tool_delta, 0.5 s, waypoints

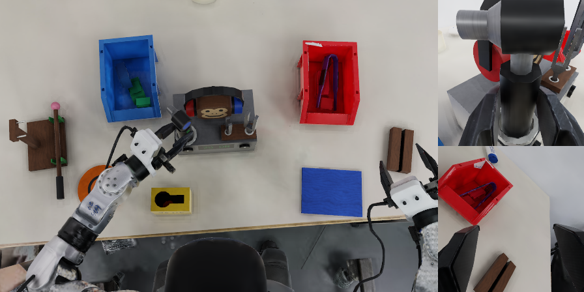R 325 740 175, -18 26 95, 74 -60 31, 62. L -70 801 250, 72 13 68, 69 -4 -72, 28. Camera 922, 0 97 26, 100 0 0

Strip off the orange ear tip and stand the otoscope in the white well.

R500500500500500500501 L484500501500499501486
